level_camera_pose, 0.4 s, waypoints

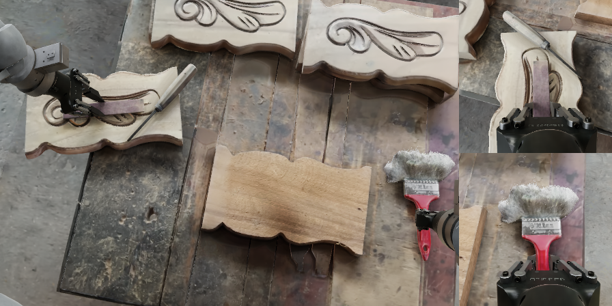R 402 1164 245, 2 94 34, 100 0 -6, 23. L -274 1134 470, 42 91 3, 9 0 -100, 30. Camera 1183, 0 95 31, 100 0 0
R600791311502594534600500494023 L431784368542591503509500400030

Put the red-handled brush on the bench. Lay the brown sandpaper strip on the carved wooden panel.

R600792311502594534600500495000 L431784368542591503508499400000
